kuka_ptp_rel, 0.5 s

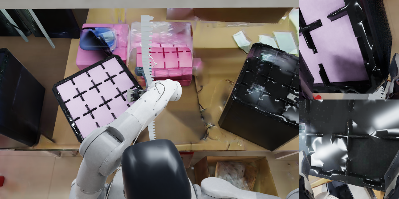R joints 121 -22 -89 -78 20 20 87, 356 -605 394, 65 -3 -76, -42 -85 -32, 108. L joints 114 107 -126 -79 -77 53 -66, 437 58 297, 33 46 -83, 23 -89 -40, 108. Camera -5 -4 1216, 42 1 -91, 0 -100 -1

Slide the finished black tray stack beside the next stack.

R: PTP_REL {A1 1.99, A2 -3.04, A3 -6.88, A4 7.56, A5 6.76, A6 -7.00, A7 -0.27}
R: GRIP(107.0)
L: PTP_REL {A1 -0.94, A2 0.66, A3 0.93, A4 -1.22, A5 -2.58, A6 -0.82, A7 1.67}
L: GRIP(107.0)
